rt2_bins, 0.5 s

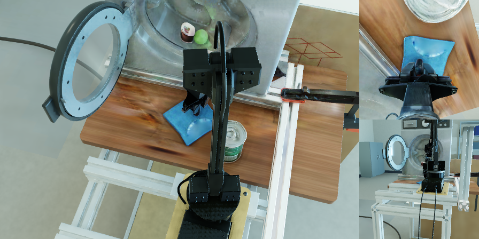R 237 91 49, 7 7 -100, -87 49 -2, 16. Camera -269 -17 864, 48 14 -86, 28 -96 -1

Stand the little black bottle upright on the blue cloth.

0 128 128 126 128 128 129 105
